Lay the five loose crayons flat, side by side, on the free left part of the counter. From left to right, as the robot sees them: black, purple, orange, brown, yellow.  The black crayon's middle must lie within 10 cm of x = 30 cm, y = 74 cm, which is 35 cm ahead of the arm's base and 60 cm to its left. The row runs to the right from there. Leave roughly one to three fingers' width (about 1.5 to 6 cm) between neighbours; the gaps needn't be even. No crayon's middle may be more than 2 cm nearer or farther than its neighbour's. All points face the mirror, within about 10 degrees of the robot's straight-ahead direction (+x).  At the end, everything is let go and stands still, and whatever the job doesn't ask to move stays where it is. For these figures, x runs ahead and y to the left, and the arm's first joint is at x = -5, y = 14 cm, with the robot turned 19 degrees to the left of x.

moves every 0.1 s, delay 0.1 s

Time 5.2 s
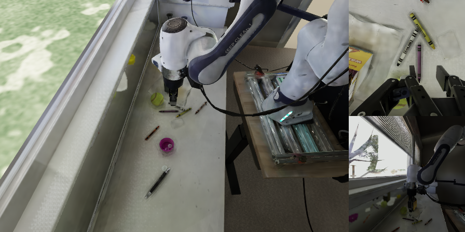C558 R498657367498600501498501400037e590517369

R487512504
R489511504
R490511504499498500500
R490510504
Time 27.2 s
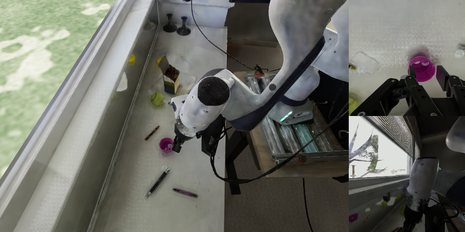C558 R501656321478597509462501408038e593517354

R501496534498501497500
R501497535498501497500
R500498541497501497500
R499498531498501497500
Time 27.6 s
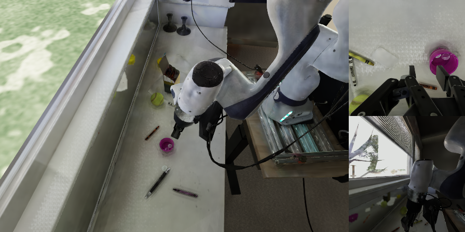C558 R501655332481598510460501408038e594516358

R498498533497501498500
R498499534497501498500
R498501541497501497500
R497502546497502498500
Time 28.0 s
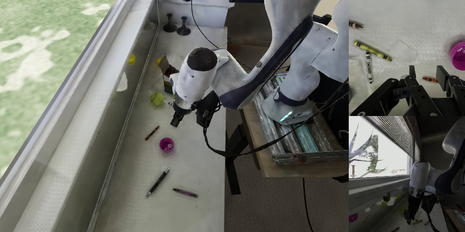C558 R502655343484598509458502409038e595515362

R497503547497502498500
R496504547497502498500
R496502531497501499500
R495504529497501499500
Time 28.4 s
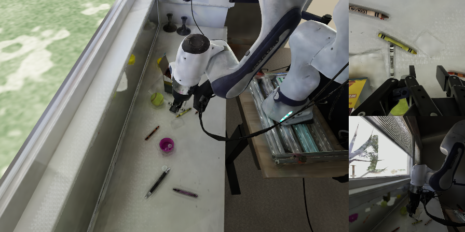C558 R502657358487599509455502411038e595515365

R495506526
R495508527497500499500
R494509527
R493508520498500500500
